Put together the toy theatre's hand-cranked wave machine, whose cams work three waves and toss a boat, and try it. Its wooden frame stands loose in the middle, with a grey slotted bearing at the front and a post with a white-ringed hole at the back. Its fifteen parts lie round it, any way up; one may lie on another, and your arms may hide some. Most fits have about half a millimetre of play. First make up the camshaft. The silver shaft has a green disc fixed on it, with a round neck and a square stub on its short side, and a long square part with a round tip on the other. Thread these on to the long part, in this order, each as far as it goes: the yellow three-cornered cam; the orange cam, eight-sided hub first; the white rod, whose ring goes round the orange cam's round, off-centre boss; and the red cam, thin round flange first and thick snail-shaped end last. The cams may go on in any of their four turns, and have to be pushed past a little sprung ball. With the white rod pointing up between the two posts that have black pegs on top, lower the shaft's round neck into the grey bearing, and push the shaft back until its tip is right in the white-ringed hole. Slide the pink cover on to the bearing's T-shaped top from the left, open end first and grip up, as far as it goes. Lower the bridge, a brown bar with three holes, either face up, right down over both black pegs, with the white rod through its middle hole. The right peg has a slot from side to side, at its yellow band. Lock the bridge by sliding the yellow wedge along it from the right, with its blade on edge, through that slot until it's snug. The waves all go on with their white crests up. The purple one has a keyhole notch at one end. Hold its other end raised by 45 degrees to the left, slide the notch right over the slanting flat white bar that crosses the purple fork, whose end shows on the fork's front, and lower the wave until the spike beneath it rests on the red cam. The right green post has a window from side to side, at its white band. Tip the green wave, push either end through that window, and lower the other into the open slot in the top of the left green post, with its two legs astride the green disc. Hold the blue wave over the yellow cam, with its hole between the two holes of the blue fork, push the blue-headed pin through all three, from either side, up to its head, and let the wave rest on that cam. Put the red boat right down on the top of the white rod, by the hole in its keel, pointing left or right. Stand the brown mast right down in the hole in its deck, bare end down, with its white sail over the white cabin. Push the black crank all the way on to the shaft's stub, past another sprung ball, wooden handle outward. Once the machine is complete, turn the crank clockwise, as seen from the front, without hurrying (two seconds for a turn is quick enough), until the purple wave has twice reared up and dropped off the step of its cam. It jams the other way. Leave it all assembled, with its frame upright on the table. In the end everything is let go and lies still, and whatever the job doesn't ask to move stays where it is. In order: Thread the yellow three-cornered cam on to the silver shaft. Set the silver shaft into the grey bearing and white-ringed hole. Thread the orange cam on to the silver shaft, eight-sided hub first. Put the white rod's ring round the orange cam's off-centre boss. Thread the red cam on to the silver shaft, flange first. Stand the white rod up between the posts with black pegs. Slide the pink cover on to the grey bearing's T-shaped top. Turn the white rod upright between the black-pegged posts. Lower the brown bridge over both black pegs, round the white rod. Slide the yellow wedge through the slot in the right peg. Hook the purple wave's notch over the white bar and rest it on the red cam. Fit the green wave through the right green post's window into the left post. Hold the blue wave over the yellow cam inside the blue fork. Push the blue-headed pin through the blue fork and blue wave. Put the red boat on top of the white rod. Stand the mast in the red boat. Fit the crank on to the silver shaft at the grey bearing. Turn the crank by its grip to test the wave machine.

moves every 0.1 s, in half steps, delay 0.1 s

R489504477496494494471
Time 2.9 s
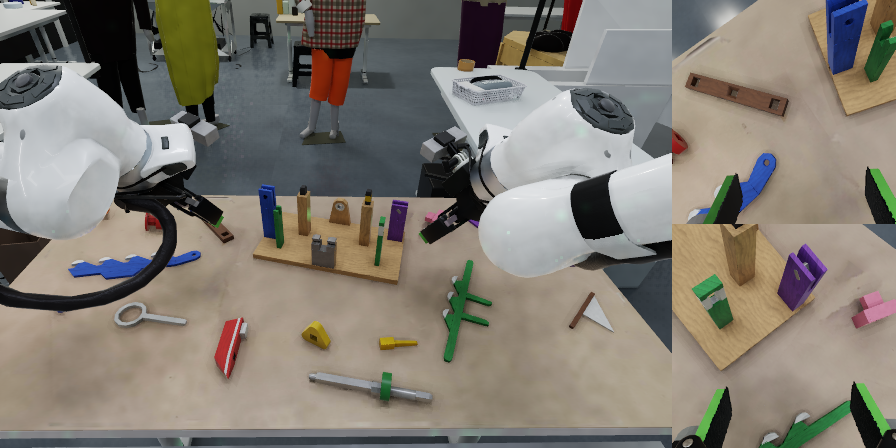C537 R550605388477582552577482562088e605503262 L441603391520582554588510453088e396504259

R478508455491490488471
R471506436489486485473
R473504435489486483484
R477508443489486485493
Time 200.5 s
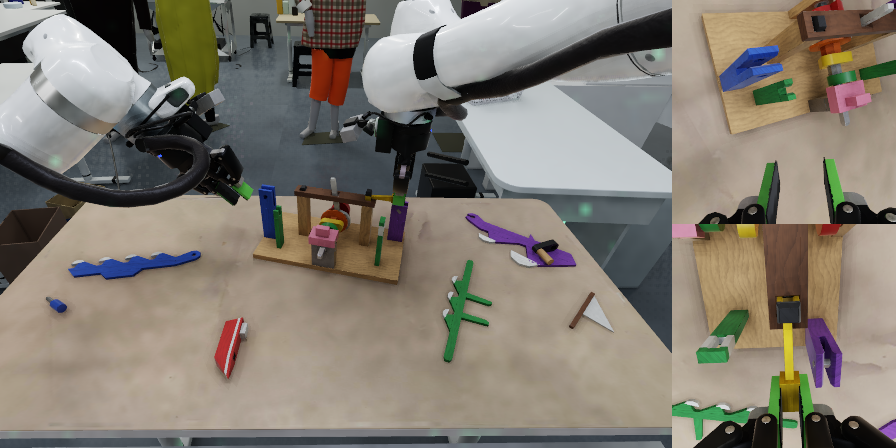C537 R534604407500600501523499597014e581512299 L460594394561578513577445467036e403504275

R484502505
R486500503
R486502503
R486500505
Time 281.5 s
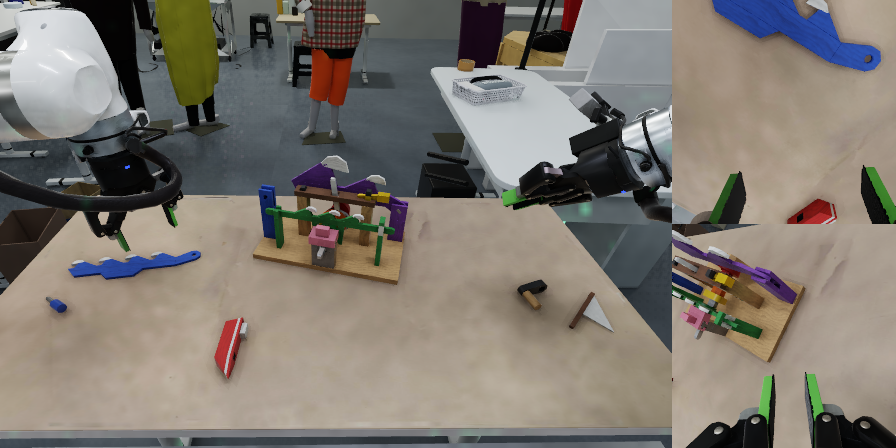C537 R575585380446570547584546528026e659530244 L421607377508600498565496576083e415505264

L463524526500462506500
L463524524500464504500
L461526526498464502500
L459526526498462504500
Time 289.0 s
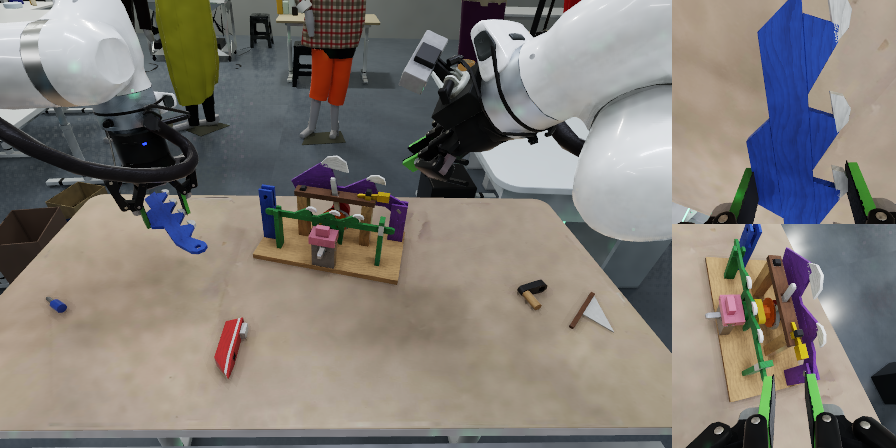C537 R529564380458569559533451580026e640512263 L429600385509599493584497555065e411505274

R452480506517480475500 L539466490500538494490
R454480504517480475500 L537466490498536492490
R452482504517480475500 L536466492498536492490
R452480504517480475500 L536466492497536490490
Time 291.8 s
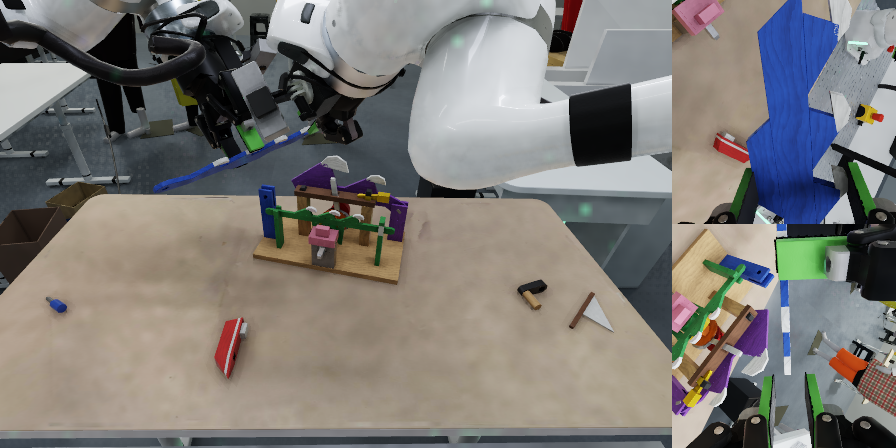C537 R492553384468567567450428548026e610503277 L470565375550573453552431449065e400509295

hold
hold
hold
R495512512
R491522522
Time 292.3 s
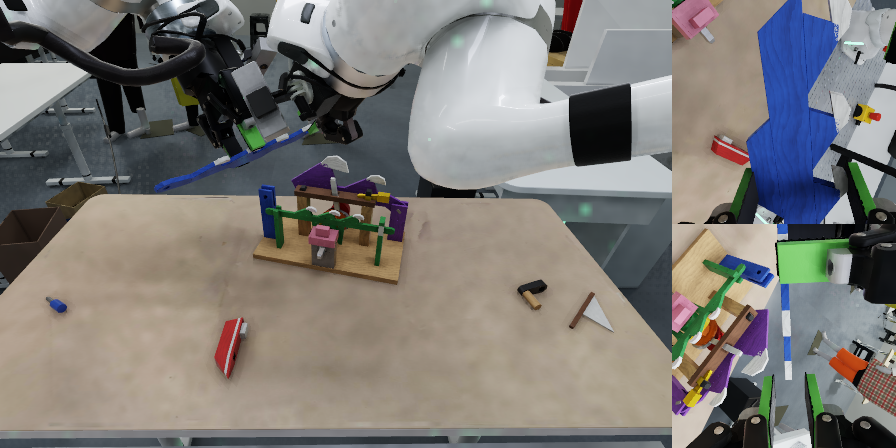C537 R492553384469567567450428548026e610503277 L470565375550572452551431449065e400509296

R489524523
R491516518
R493510512
R493510514
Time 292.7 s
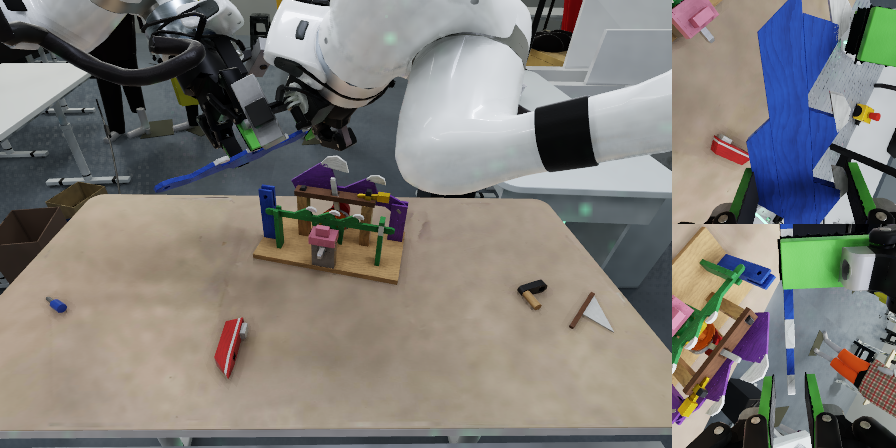C537 R491557388469567567450428548026e606503279 L470565375551572452551431449065e400509296

R493510514
R493508512
R496506508
R496508506
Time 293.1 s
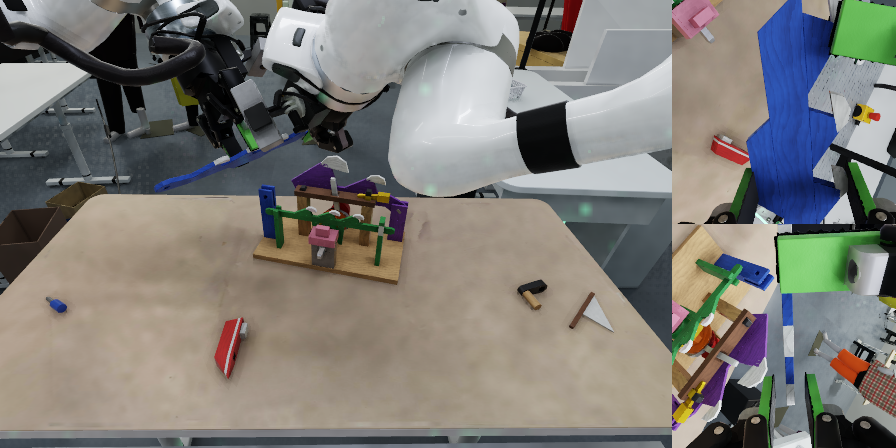C537 R489559391469567567450428548026e603503280 L470565375550572452551431449065e400509296

R496508508
R496504504
R498500502
R500498500500500500474
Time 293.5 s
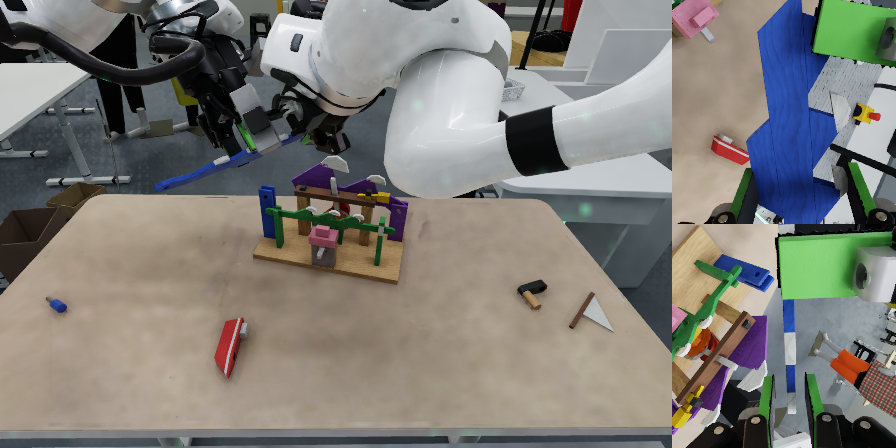C537 R489561392469567567450428548026e602503280 L470565375550572452551431449065e400509296

R500500498500498500474
R500500498500498500478
R500500498500500500488
R502500500500500500493
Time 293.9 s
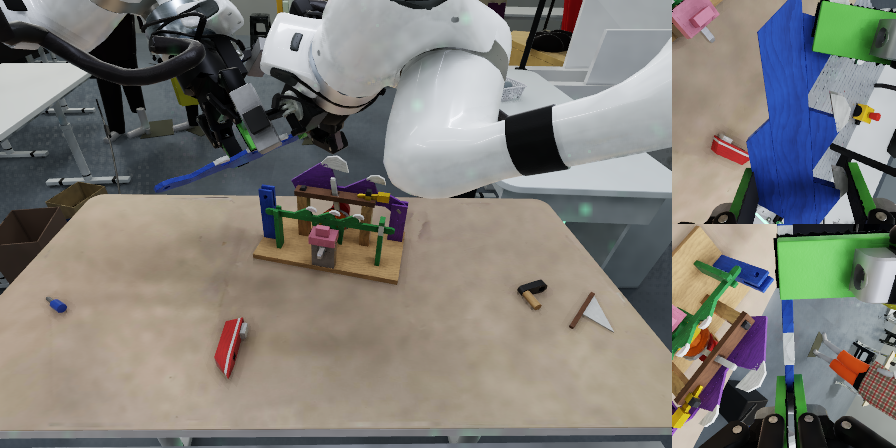C537 R489560392468567567449428548006e602503280 L470565375550572452551431449065e400509296

R502500500500500500494
R502500500500500500494
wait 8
L500500500500500500514
L500500500500500500512
L500500500500500500512
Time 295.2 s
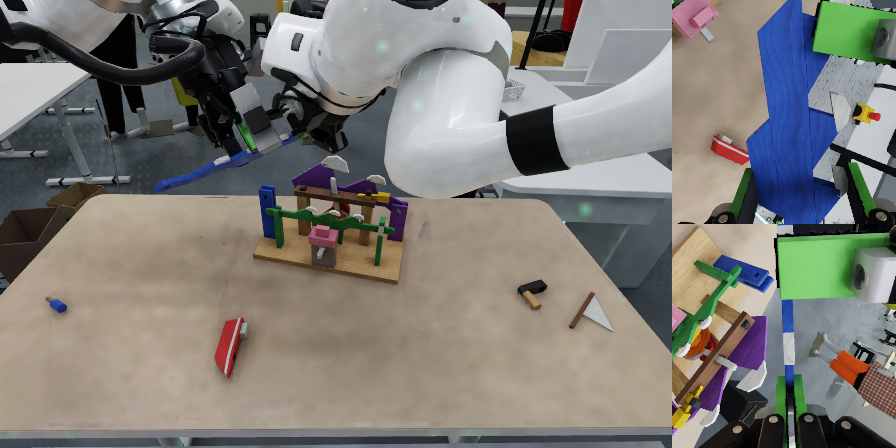C537 R489561392468567567449428548006e602503280 L470565375550572452551431449068e400509296

L500500500500500500505
R494498498
R496500498
hold
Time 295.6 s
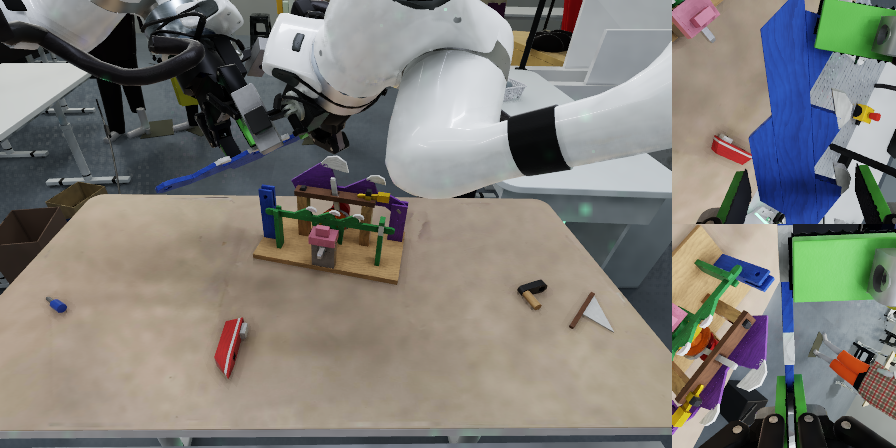C537 R489560392468567567449428548006e602503280 L470565375550572452551431449077e400509296

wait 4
L485480513
L471460527
L445472525496490508500
L433500515493482518500
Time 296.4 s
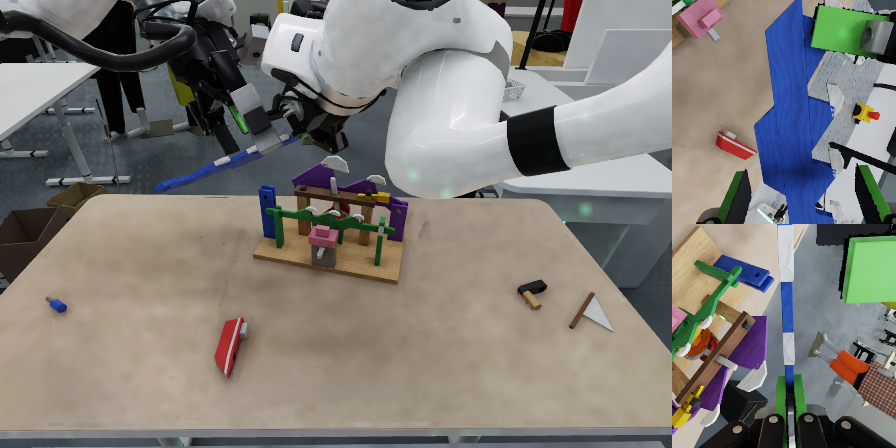C537 R489561391468567567449428548006e602503280 L466560378551572453553431450077e399510298

L458512500495486514500
L466518492497486514460
L457532488495478518460
L456534492497482514462
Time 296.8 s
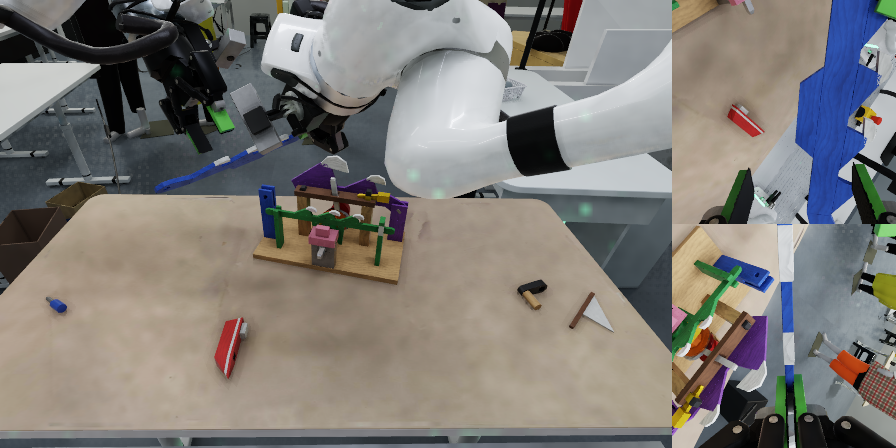C537 R489561391468567567449428548006e602503280 L454564379547577456568437463063e398508295

L458532490497482514471
L458536490495478518481
L458532492497482516490
L458530490497482514500
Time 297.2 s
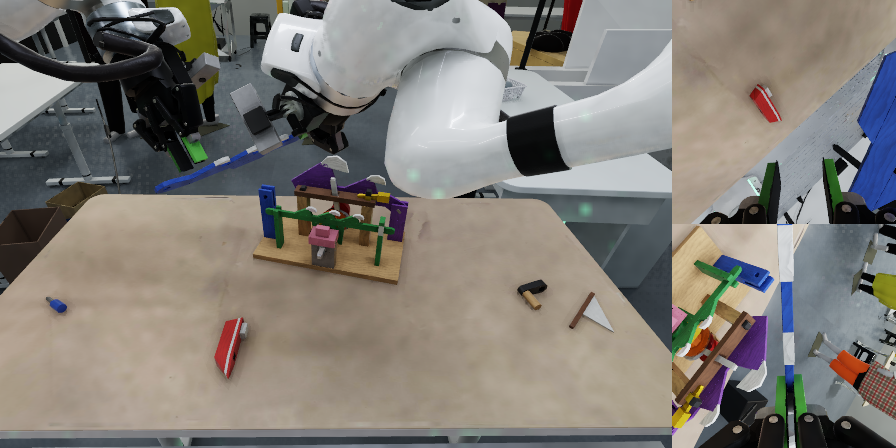C537 R489561391468567567449428548006e602503280 L445570377545580460579444474034e400506288

L454536490497476518500
L456534490497482514500
L458532490499482512500
L456534492497476518500
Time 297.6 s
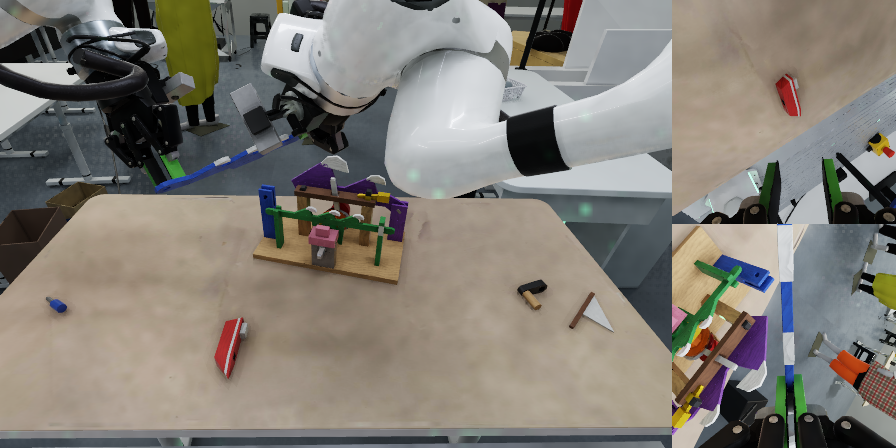C537 R489561391468567567449428548006e602503280 L437576375542583463586451486034e402505284

L458534492499480514500
R514510505488508499494 L460532490499480512500
R526520509476518499494 L454536492497476516500
R520516509480514499494 L454532490497480512500
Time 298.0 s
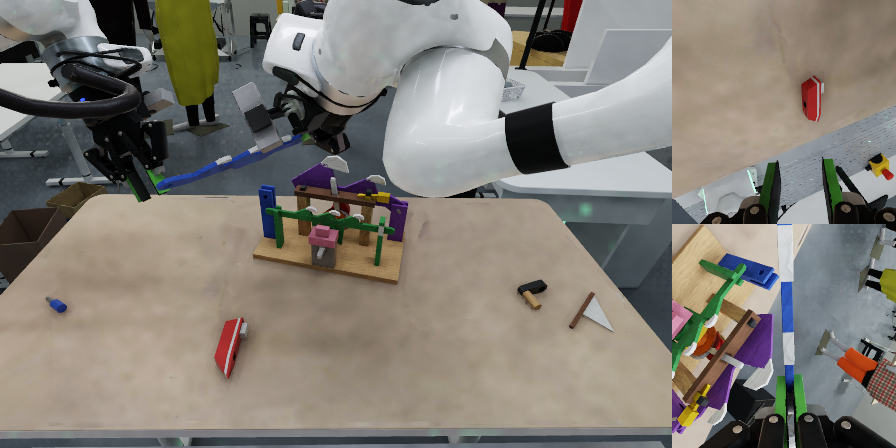C537 R491562392472570565452431554006e602503281 L429582374538587468592460502034e404505280

R516514507482512499494 L458532490499480512500
R528526507476516499494 L454536492499474516500
R524518507480514497494 L458532490499480512500
R518512507482514497494 L460532490499480510500
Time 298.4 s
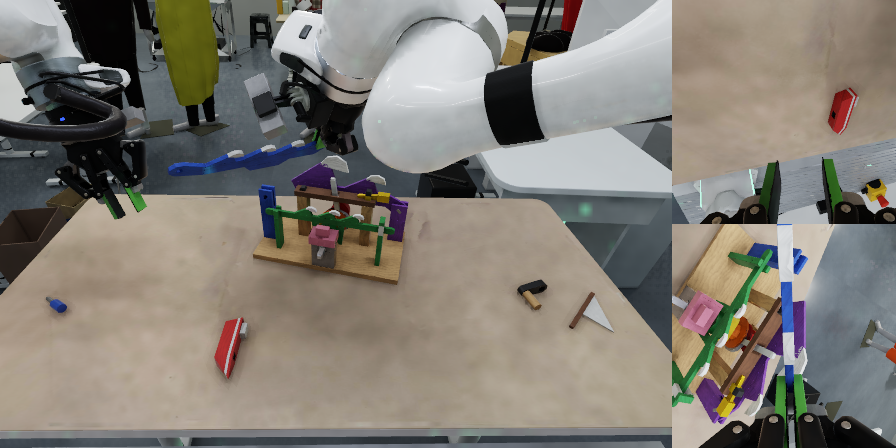C537 R496566394480580557458441569006e599504282 L419589372534590472594470517034e406504276

R524522505478520497494 L454534494499474514500
R522516509480514497494 L454532490501480512500
R517512511482514497494 L458532490501480512500
R524522505478520495494 L454534492499474514500
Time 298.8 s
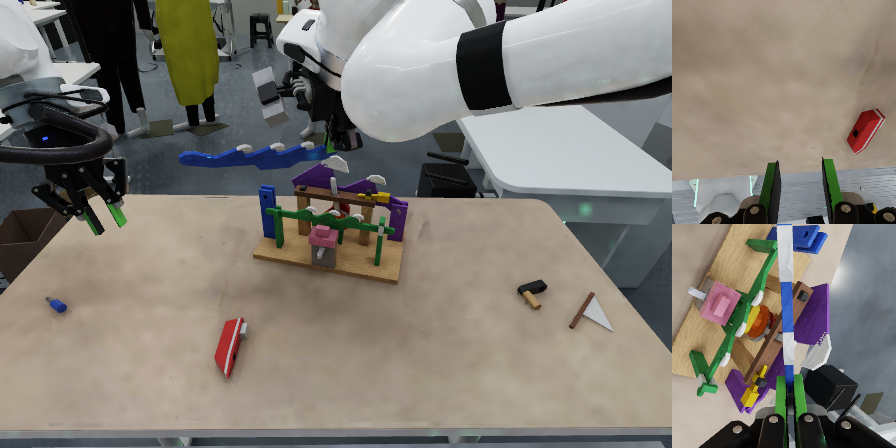C537 R501570395488587548466451581006e595504284 L410595370531592477592477532034e408504273

R522518509484516495494 L456532490499480510500
R517514511484516495494 L458534490499480510500
R526522505480520495494 L452534492501472514500
R524516509482516495494 L456532490501478512500
